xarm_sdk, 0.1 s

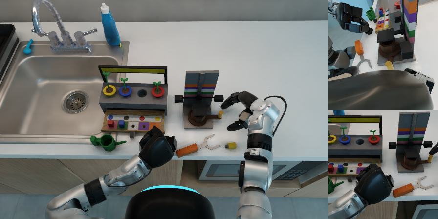R 389 -168 46, -18 86 -48, 96 5 -27, 91, tips -44 28 119, -48 130 116, -61 44 48. L 300 52 34, 63 15 -76, 25 -97 2, 24, tips 38 72 122, 39 101 116, 60 45 47. Camera 2 -2 722, 51 4 -86, 5 -100 -2
right.set_servo_cartesian([389.4, -167.9, 45.5, -150.8, -56.7, 68.2])
right.set_gripper_position(803)
right.move_thumb(-43.6, 27.6, 119.5)
right.move_index(-48.3, 130.0, 116.3)
right.move_middle(-60.7, 44.1, 48.4)
left.set_servo_cartesian([299.8, 51.7, 33.9, 178.9, -40.2, 15.4])
left.set_gripper_position(207)
left.move_thumb(38.4, 71.9, 121.6)
left.move_index(39.3, 100.9, 116.2)
left.move_middle(60.3, 44.6, 47.5)

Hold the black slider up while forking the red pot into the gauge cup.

right.set_servo_cartesian([389.4, -167.7, 45.4, -150.7, -56.7, 68.2])
right.set_gripper_position(850)
right.move_thumb(-43.6, 28.1, 119.6)
right.move_index(-48.1, 129.2, 116.5)
left.set_servo_cartesian([299.9, 51.6, 36.1, 178.9, -40.2, 15.4])
left.set_gripper_position(270)
